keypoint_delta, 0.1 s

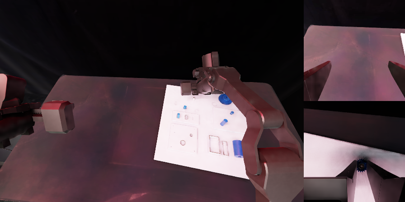R 209 514 402, -2 88 47, 100 0 3, 11. L -257 272 172, 4 66 75, 100 -1 -4, 86. Camera 545, -2 83 56, 100 3 0

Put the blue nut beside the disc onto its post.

R500499499486500500513500501 L500500500500500500500500500
